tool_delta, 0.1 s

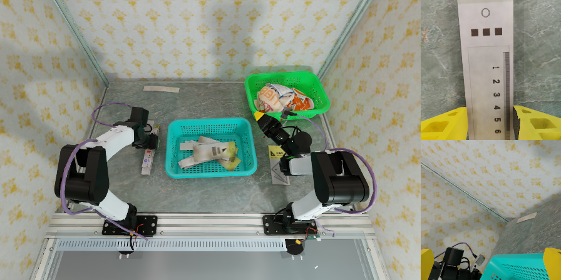R 187 643 472, -67 -18 72, 30 82 49, 93. L -266 817 444, 2 95 31, 100 0 -5, 34. Camera 855, 0 87 50, 100 0 0

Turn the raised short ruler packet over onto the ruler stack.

R500500500500500500499 L499499500501499500518
